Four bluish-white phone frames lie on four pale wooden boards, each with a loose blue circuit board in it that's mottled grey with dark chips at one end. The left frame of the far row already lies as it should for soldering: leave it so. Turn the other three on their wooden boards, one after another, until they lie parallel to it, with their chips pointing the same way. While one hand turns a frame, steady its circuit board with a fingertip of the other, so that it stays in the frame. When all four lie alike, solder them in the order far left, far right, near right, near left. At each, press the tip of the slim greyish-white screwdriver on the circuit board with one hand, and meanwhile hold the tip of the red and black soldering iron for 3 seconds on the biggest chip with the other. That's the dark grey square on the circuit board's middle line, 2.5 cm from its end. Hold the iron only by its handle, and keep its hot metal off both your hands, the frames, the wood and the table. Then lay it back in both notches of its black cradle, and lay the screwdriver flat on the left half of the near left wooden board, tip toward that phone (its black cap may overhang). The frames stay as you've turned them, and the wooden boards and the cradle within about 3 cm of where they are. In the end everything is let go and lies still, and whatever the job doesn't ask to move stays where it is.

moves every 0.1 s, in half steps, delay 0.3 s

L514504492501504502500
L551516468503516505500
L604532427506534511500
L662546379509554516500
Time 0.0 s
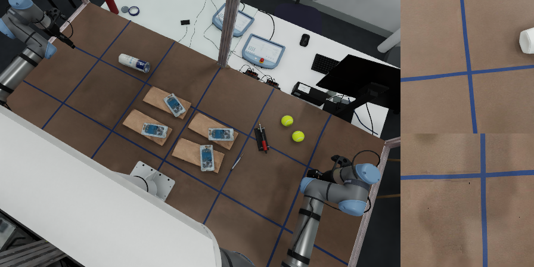C574 R651772262492599494587505451087 L306757457507599510583499444087

L710554325511570517500
L675544349509560513500
L692538314511566508500
L695528290510568501500
L654518327506554499500
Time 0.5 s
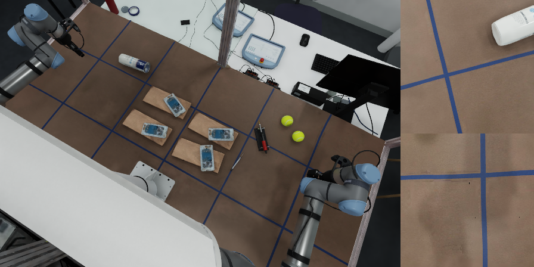C574 R651772262492599494587505451087 L323762445503599512570506429087

L654508311507556496500
L634500319505550493500
L610494344503542494500
L577494387502530495500
L547494428500518496500
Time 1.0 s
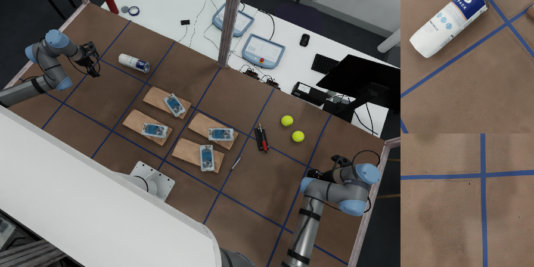C574 R651772262492599494587505451087 L347766420505599515547511412087

L524496461501510497500
L513498482
L507498492
L503498496
hold
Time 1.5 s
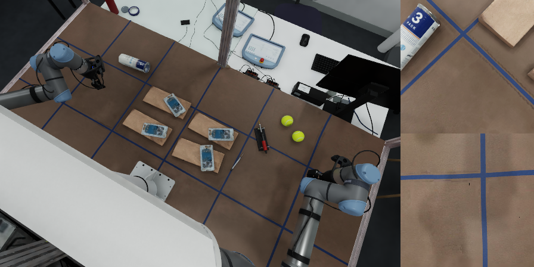C574 R651772262492599494587505451087 L360766402510598515531511406087

hold
L517512493499504498500
L562542473500516496500
L626586435499534489500
L694632380497552479500
L672618390497544481500
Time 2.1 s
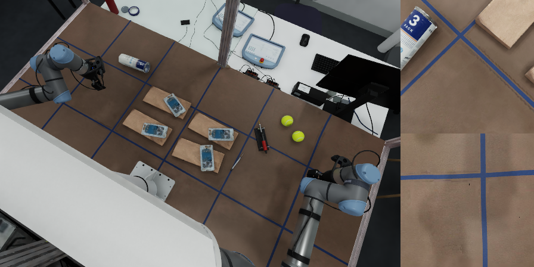C574 R651772262492599494587505451087 L362766400511598515530511405087

L705638333493552474500
L652604366494538481500
L676618310490544474500
L632588350493534479500
L647596303487538473500
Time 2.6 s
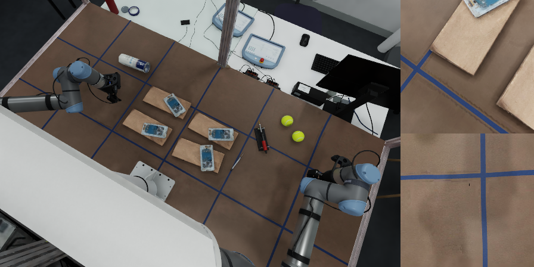C574 R651772262492599494587505451087 L385782386522597510509508401087

L640588286486536471500
L610568326487528477500
L586554350489522481500
L552534403492514489500
L532520441496508493500
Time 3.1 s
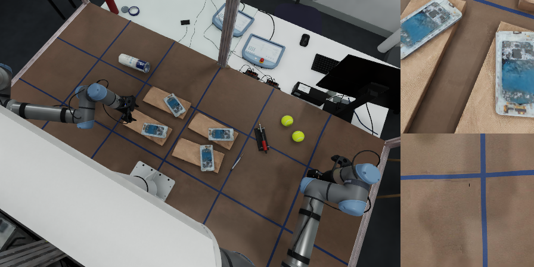C574 R651772262492599494587505451087 L408797359536593499490503401087

L518512470
L508506486
L504504495
hold
hold
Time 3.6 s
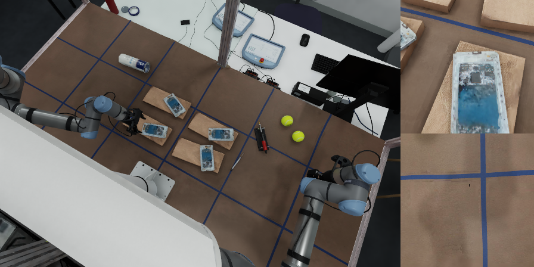C574 R651772262492599494587505451087 L416802344542591493482500402087

R490502510499496498500
R458512539497482495500
R406524581497464490500
R338536628499442485500
R264548664502422483500
R294540636504434486500
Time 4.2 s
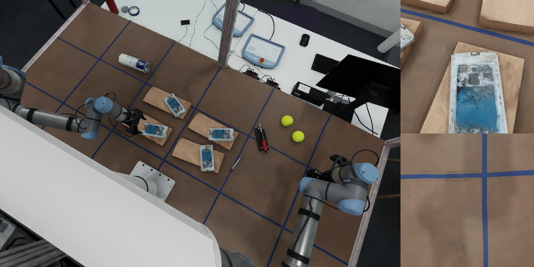C574 R650772262492599494588504452087 L416802344542591493482500402087

R237546644508424489500
R298532602508444493500
R237534608511432496500
R293524577510450497500
R231524579516438500500
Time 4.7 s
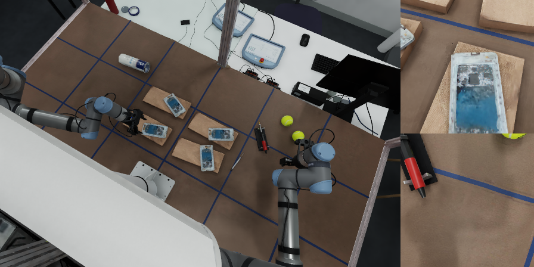C574 R621779283502600493599497485087 L416802344542591493482500402087

R291516555513454502500
R239512552517446506500
R300506535515460506500
R267502528516456509500
R268496518517458511500
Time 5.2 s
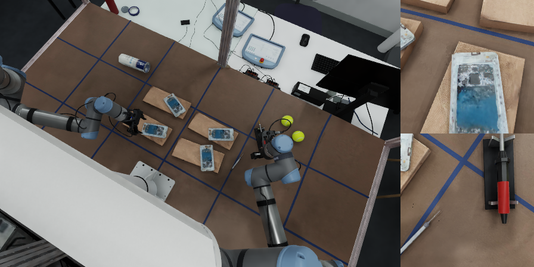C574 R586783296505600500599495514087 L416802344542591493482500402087

R295492512516464512500
R348492506512474509500
R405492502508484507500
R448494501505492504500
R473496501
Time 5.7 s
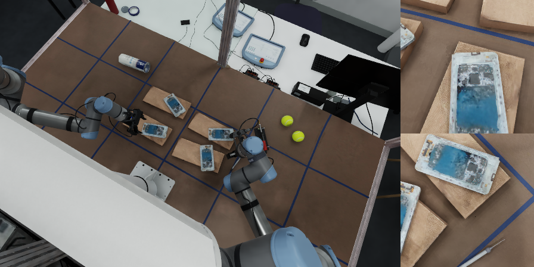C574 R553784300499600509594498535087 L416802344542591493482500402087

R487498501
R492498502
R496498502
hold
hold
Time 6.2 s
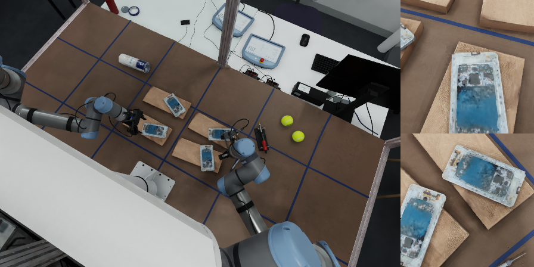C574 R544783300496599511592499540087 L416802344542591493482500402087

hold
R483510514501494502500
R433532553508482507500
R352564604515462515500
R253594654524444523500
R279582633523450521500
R328560599518462515500
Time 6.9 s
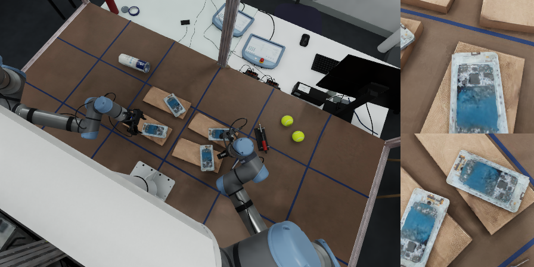C574 R542783301495599512591499541087 L416802344542591493482500402087

R267562607523454521500
R184562619530444529500
R220550601526452527500
R283536574519462522500
R238526566523458526500
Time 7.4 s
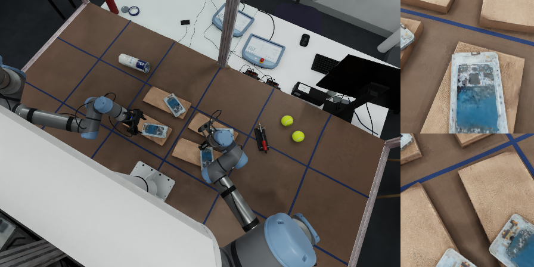C574 R510795321480596520577502563087 L416802344542591493482500402087

R303518544517470518500
R237510549523462526500
R294506533518472520500
R274498528520468523500
R306494520517474518500
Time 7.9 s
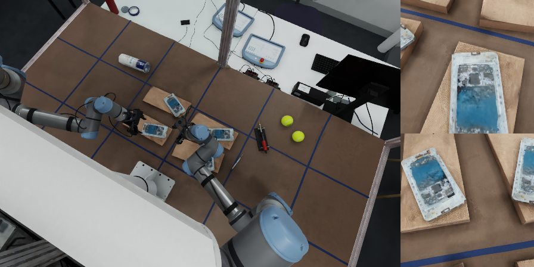C574 R474800333464590525562503578087 L416802344542591493482500402087

R356494513512480514500
R405496506508488510500
R449500503505494504500
R475502500
R488504500
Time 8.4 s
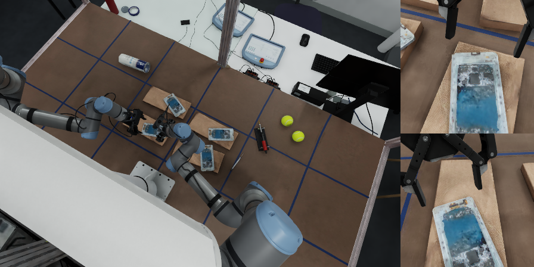C574 R440799338450582527548500588087 L416802344542591493482500402087

R496504500
hold
hold
hold
hold
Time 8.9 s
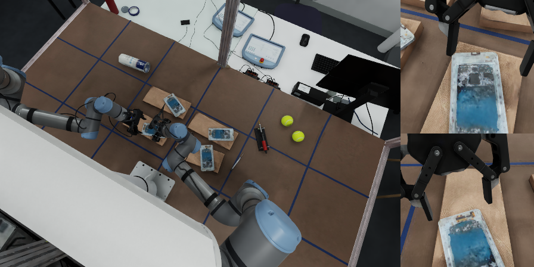C574 R435799338448581528547500588087 L416802344542591493482500402087

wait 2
R495508503500500500460 L500512500
R488514507500500500460 L502522499
R482520508500500500460 L501530497500498500500
R478522510 L503534496
R475522509500500500460 L503534496
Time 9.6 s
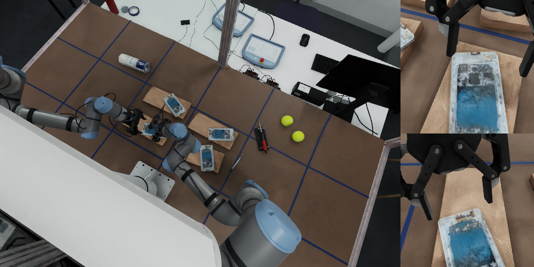C574 R435800338448581528547500588087 L416802344542591493482500402087

R477522508500500500460 L504532498
R477520508500500500460 L504530498
R480518509498500501460 L504526498
R482516508498500501460 L502524499
R483514507500500500473 L502522499
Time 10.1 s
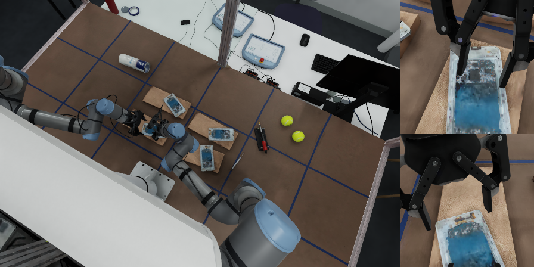C574 R433803340448581527546500589043 L416807344542591493483500401087

R485512506500500500487 L502520499
R485510506500500500492 L502516499
R487508505 L502514499
R489506504 L502510499
R490506503 L500508500
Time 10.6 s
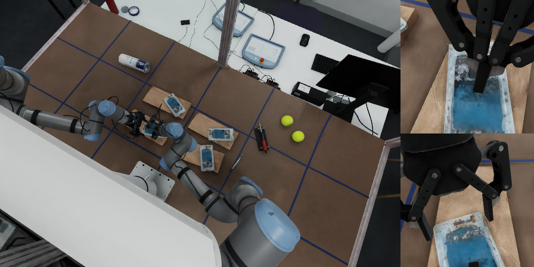C574 R430805341448581527546500589002 L417810343542591493483500401087

R491506505 L500504500
R491506505
R493506504
R493504504
R493504504
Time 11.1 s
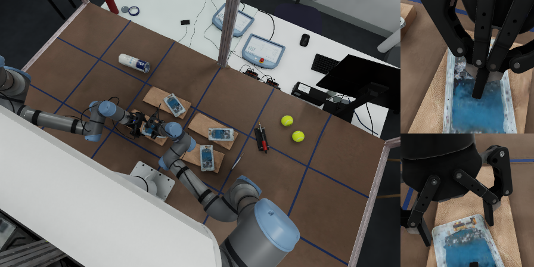C574 R429807341448581527546500589000 L417812343542591493483500401087

R493504504
R496504500 L500500500500498500482
R497504499 L500500500500498500482
R499504498 L500500500500498500482
R499504498
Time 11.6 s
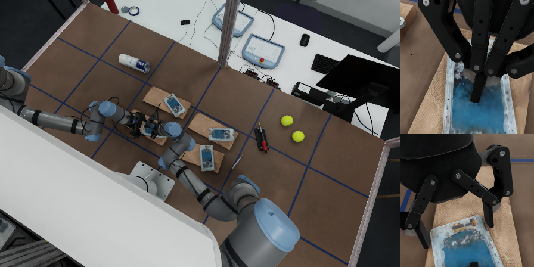C574 R428808342448581527546500589000 L417812343542591493483500401087

R501506497 L500500500500500500489
R501506497 L500500500500500500489
R503506496 L500500500500500500489
R503506496
R503506496
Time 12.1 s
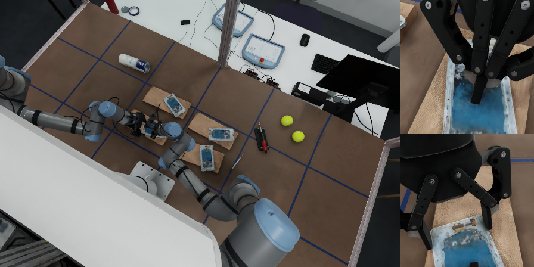C574 R428808342448581527546500589000 L417812343542591494484500401081

R503506496
R503504496
R503504496
R501504497
R502504499
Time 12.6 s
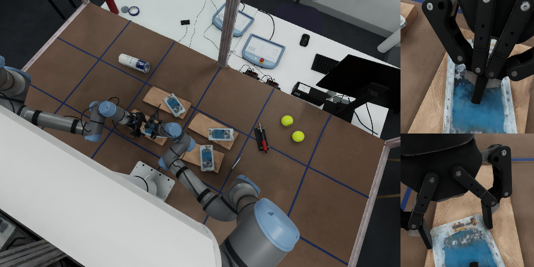C574 R428809342448581527546500589000 L417812343542591494484500401081

R502504499
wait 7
L500500500500502500490
L501500502498504501490
L500500504498510501490
L501500506500516500490
R502504499 L503500510500522500490
R502504499 L504500511500526500490
L505500513500528500490
L504500516500530500490
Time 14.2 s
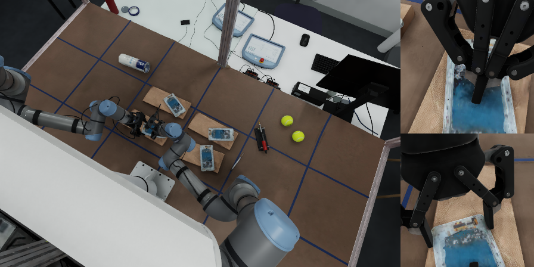C574 R428809342448581527546500589000 L417812344541591492481500402081

R502504499 L507500517500530500490
R502504499 L505500518502532499490
R502504499 L507500517502532499490
R502504499 L507500517502532499490
R502504499 L508500518502532499490
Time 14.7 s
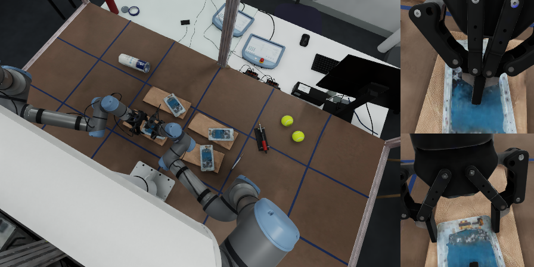C574 R428809342448581528546500589000 L417812345540591486468499405081

R502504499 L508500518500532500490
R502504499 L508500518500532500490
R502504499 L509500516500532500490
L509500516500530500490
L509500516500530500490
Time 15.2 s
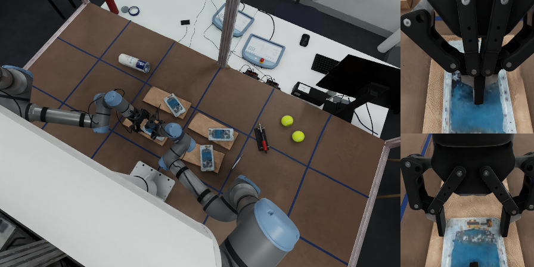C574 R428809342448581528546500589000 L418812347537591479451500413081

L510500515500530500490
L510500515502532499490
L510500515502532499490
L512500514502532499490
L512500514502532499490
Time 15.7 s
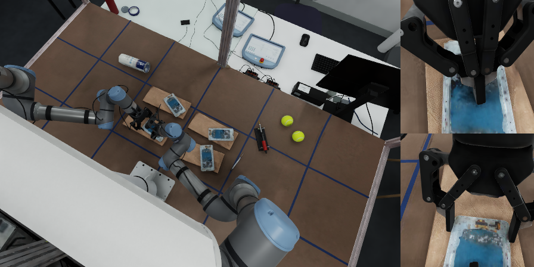C574 R428809342448581528546500589000 L419812349533591473438499421081

L512500514500532500490
L512500514500528500490
L511500512500526500490
L508500511500522500490
R500504500 L507500508500518500490
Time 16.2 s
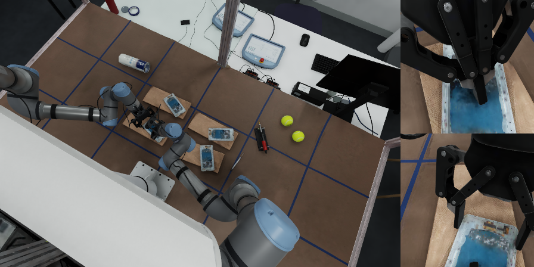C574 R428809342448581528546500589000 L421812351528591468425500434081

R500504500 L506500506500512500490
L503500505500506500490
L502500504500502500514
L501500502500500500506
L501500502502500499506
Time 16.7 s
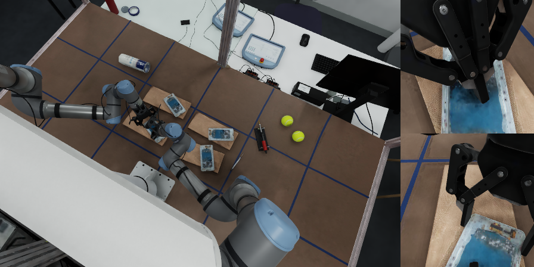C574 R428809342448581527546500589000 L422812352524591465418500443081

L501500502502500499506
L501500502502500499506
hold
hold
hold
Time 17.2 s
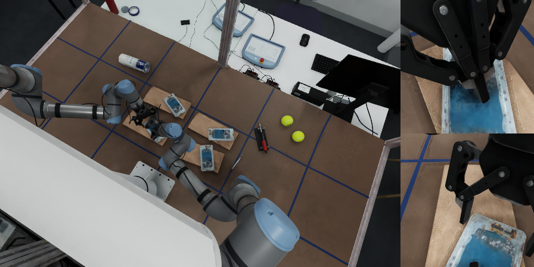C574 R428809342448581527546500589000 L422812352524591465417500444088

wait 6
L500488500
L500476500
L501474502
L500478504
L500484504
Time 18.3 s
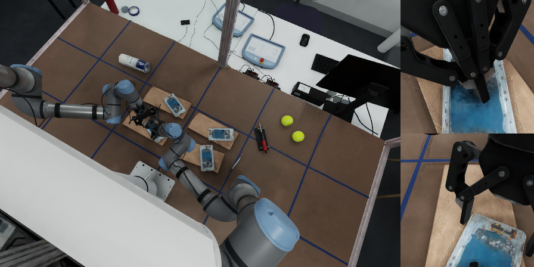C574 R428809342448581527546500589000 L422812352524591465417500444087

L500490504
L500494504
L500496504
L500498504
hold
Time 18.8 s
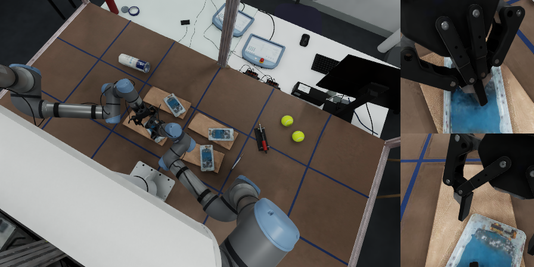C574 R428809342448581527546500589000 L422809352524591465417500444087

R500498500 L499498503
R500494500 L501496502
R500490500 L500496500
R500486500 L500494500
R500486500 L500496500
R501474502501500502540 L499490498
R499462503501500502540 L499484498
R497460504501500502540 L499482498
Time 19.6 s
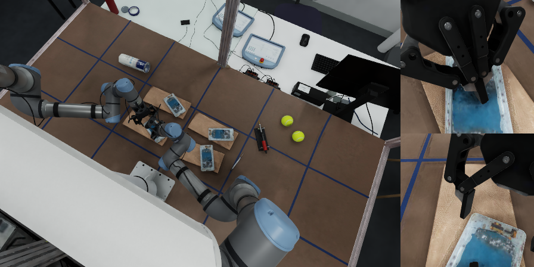C574 R428809341449581527547500588000 L422808352524591465417500444087

R500466504501500502540 L501486497
R501474506501500502540 L502490499
R501482506501500502540 L502496499
R501486506502500499540
R501490506502500499540
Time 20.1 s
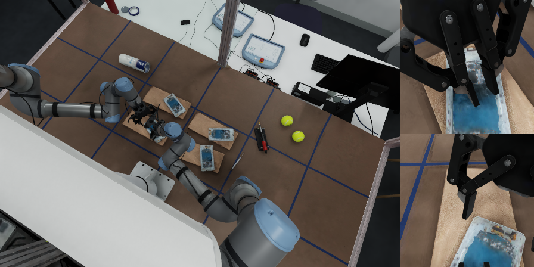C574 R428805341448581527546501589031 L422806352524591465417500444087

R501490506502500499540
R501492506503500501527
R501494506501500502513
R500496504501500502508
hold
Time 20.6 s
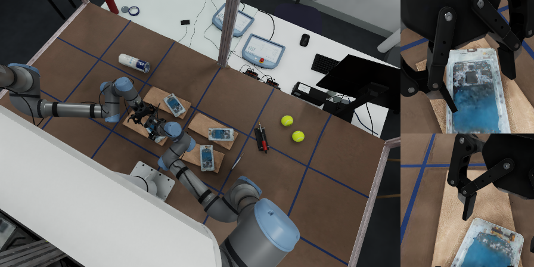C574 R428804341448581527546500589076 L422806352524591465417500444087

hold
hold
hold
hold
hold
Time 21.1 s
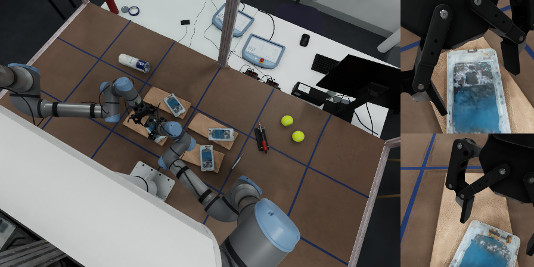C574 R428803342448581528546500589087 L423806352524591465417500444087

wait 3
R528502501500496496500
R600502504499486487500
R699500505500472475500
R794488499498460467500
R756486496499466473500
R782472482496464472500
R704474481497474481500
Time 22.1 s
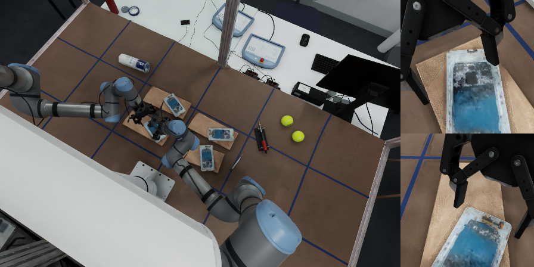C574 R439804342450583525542498591087 L423806352524591465417500444087

R708464472496474484500
R674464473496478489500
R629472477496484493500
R585480485498490496500
R547488490499494498500
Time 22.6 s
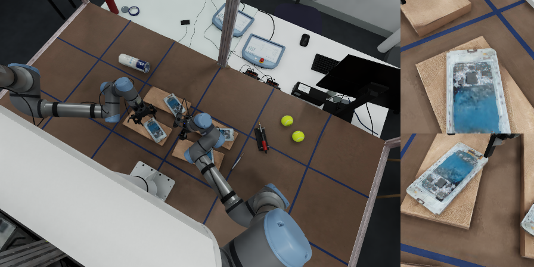C574 R476801340458590515525495597087 L423806352524591465417500444087

R525492495
R512494498
R506496499
R504498500
hold
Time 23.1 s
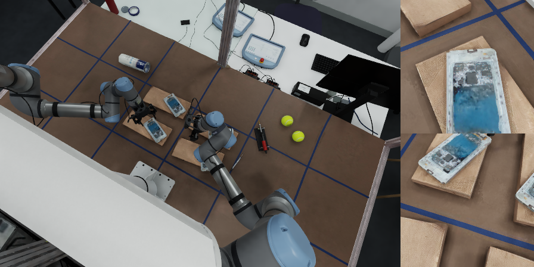C574 R488798338460591512520496598087 L423806352524591465417500444087

hold
R526508502499498498500
R594526505498490496500
R690546505495482496500
R782562498491474496500
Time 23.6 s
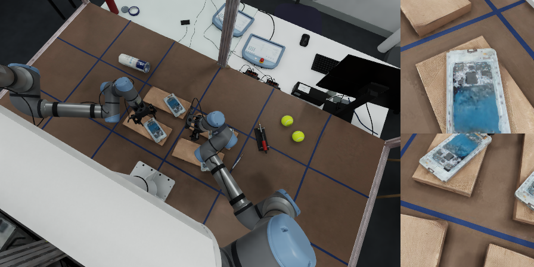C574 R490798338460591512519496598087 L423806352524591465417500444087

R746552495492478498500
R779544481494476501500
R704530481495484503500
R714522474497484506500
R679516473498488505500
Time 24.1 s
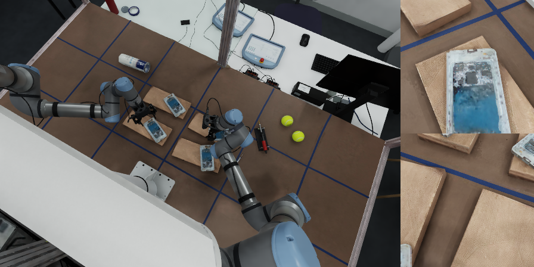C574 R516804338461592506510498599087 L423806352524591465417500444087

R633510480498490505500
R587506484499494503500
R547504490
R525504495
R512504498
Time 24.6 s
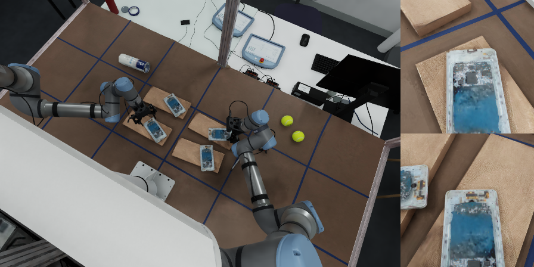C574 R545807335458591501502500600087 L423806352524591465417500444087

R506504499
R504504498
hold
hold
hold
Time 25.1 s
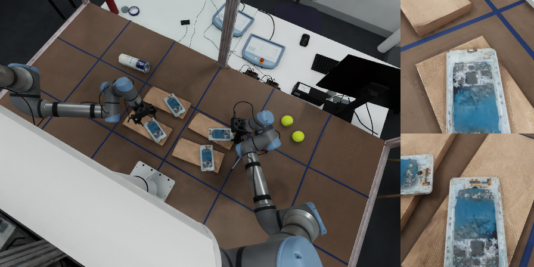C574 R550807334458591501501500600087 L423806352524591465417500444087

L524496498500496500500
L585488492502484499500
L669472483503468496500
L749450468502452495500
L716456470502458495500
L746436458501452493500
L739426453498452492500
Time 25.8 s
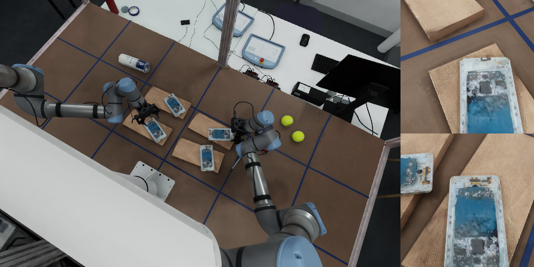C574 R550807334458591500501500600087 L431804352527591467421501439087

L709428456498458492500
L653444466499468494500
L597464477498480496500
L551480485499490498500
L525492491
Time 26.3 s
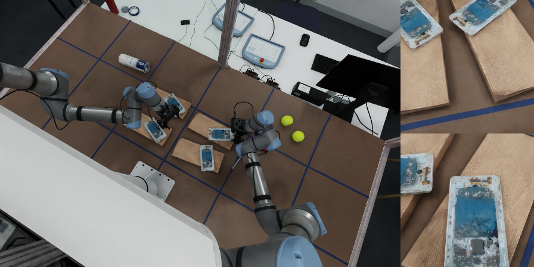C574 R550807334458591501501500600087 L467795346537590475438504422087

L511496496
L505500497
hold
hold
hold
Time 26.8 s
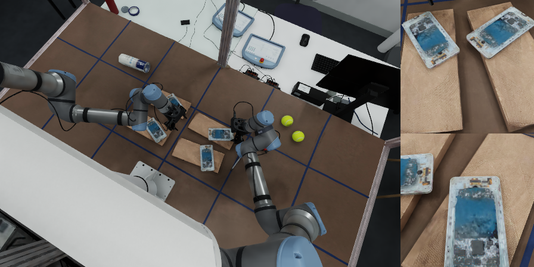C574 R550807334458591501501500600087 L476792344540589477443504418087

L509504500500498500500
L534516500499494498500
L572530499498486496500
L618546495496478493500
L656556490495470491500
L687560484493464488500
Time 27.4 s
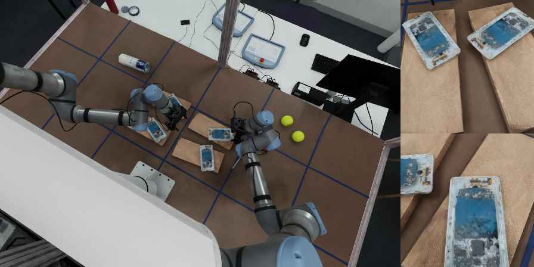C574 R550807334458591500501500600087 L478793344540589478444504417087

L705558474491460487500
L708550468490458485500
L698538462487458484500
L678526459487460484500
L647514460488466486500
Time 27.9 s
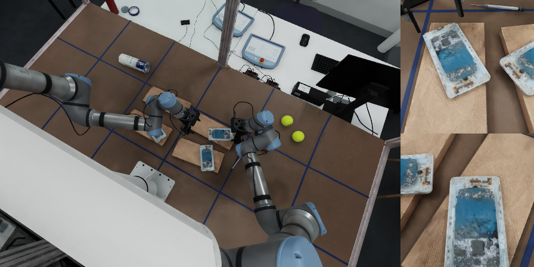C574 R550807334458591500501500600087 L501801342547586482458504409087

L608506468490474490500
L570500478494484494500
L539498488497490495500
L519498494
L510498497
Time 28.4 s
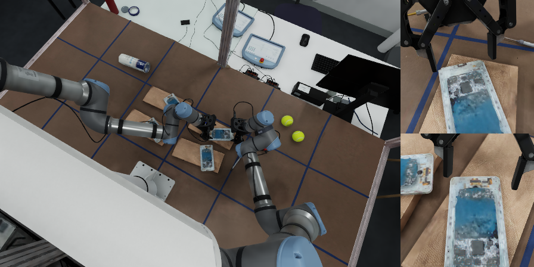C574 R550807334458591500501500600087 L526805337556582487476501403087

L504498500
hold
hold
hold
hold
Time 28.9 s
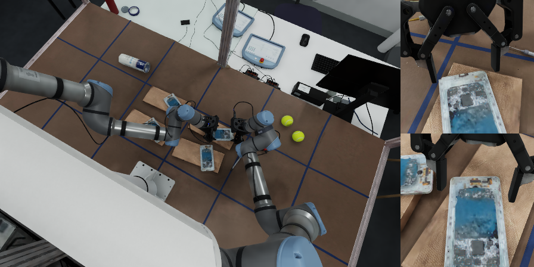C574 R550807334458591500501500600087 L529805336558581488479500402087

R498508501 L507500501500502500460
R497514504 L512502500498502501460
R496520505 L519502501498500501460
R493522504 L520502503
R491522505 L521500505501500502460
